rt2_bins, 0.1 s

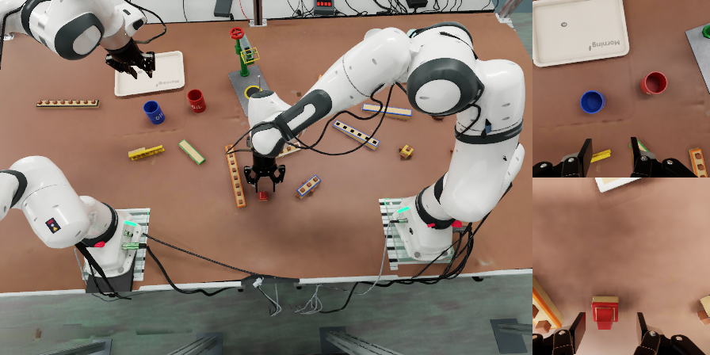R 119 3 40, -49 1 -87, -2 -100 0, 58. L 423 369 303, 19 -1 -98, -1 -100 1, 45. Camera -257 11 1030, 39 -1 -92, -5 -100 -1

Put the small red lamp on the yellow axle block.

0 127 128 126 128 128 128 92 128 128 128 128 128 128 129
